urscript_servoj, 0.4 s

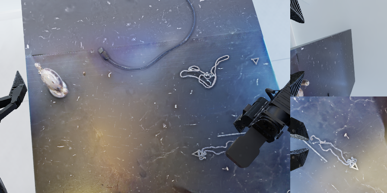R joints -58 -70 78 -132 20 25 79, 334 -236 47, 1 1 -100, 79 61 1, 19. L joints -6 8 20 -109 -4 36 -40, 588 328 117, 92 -27 -29, -29 -96 0, 95. Camera 206 40 899, 30 -5 -95, -17 -99 0
servoj([-1.0051, -1.2162, 1.3662, -2.3005, 0.3520, 0.4338, 1.3750]) # right
rq_move(205) # right
servoj([-0.1066, 0.1390, 0.3566, -1.9052, -0.0724, 0.6305, -0.7011]) # left
rq_move(0) # left

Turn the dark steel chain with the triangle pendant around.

servoj([-1.0504, -1.2055, 1.3864, -2.2352, 0.3865, 0.0836, 1.3759]) # right
rq_move(201) # right
